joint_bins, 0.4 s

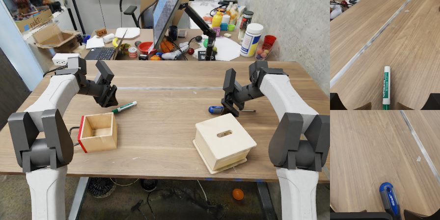R joints -5 148 140 -61 -41 -74, 573 -223 56, 33 62 -71, 94 -29 18, 66. L joints 9 144 133 -46 42 54, 593 254 77, 51 -59 -63, -81 -57 -12, 44. Camera 15 16 631, 69 2 -73, 2 -100 -1

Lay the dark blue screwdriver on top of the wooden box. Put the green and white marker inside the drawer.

134 148 146 133 136 135 233 120 152 151 132 119 122 154
